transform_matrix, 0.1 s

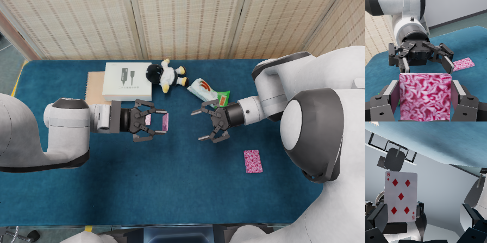R 395 -92 148, -19 97 -16, -90 -24 -37, 78. L 399 24 190, -1 -97 -25, -96 8 -28, 53. Camera 114 -30 875, 38 -2 -92, -6 -100 0
right matrix: 0.399 -0.897 -0.188 0.395 -0.073 -0.236 0.969 -0.092 -0.914 -0.373 -0.160 0.148; gripper: 0.078
left matrix: -0.288 -0.958 -0.012 0.399 -0.235 0.083 -0.969 0.024 0.928 -0.276 -0.249 0.190; gripper: 0.053

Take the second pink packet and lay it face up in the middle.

right matrix: 0.370 -0.926 -0.078 0.402 -0.032 -0.097 0.995 -0.074 -0.928 -0.366 -0.066 0.161
left matrix: -0.323 -0.946 0.020 0.400 -0.110 0.016 -0.994 0.019 0.940 -0.323 -0.109 0.195; gripper: 0.043
